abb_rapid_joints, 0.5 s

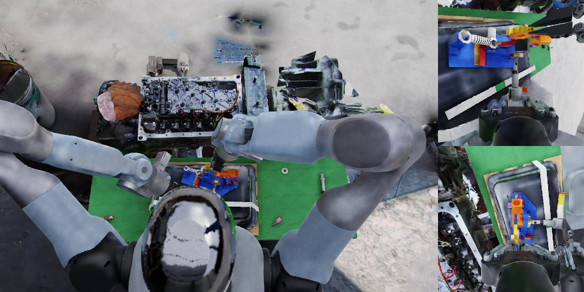R joints -95 -74 66 123 -67 27 13, 332 -7 692, 6 26 -96, -98 18 -1, 8. L joints 113 51 -50 -133 -153 14 8, 203 2 632, -17 -69 -71, -17 -69 71, 30. Camera -28 -38 1726, 38 1 -92, 6 -100 1
T_ROB_R: MoveAbsJ [-94.8,-73.8,65.8,122.6,-67.3,27.2,13.3], vmax, fine, tool0;
T_ROB_R: g_MoveTo 7.9;
T_ROB_L: MoveAbsJ [112.9,51.3,-50.1,-133.4,-152.9,13.6,7.7], vmax, fine, tool0;
T_ROB_L: g_MoveTo 29.8;

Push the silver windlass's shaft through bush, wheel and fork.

T_ROB_R: MoveAbsJ [-96.1,-73.3,65.4,123.1,-68.1,26.9,12.3], vmax, fine, tool0;
T_ROB_R: g_MoveTo 0.0;
T_ROB_L: g_MoveTo 0.0;
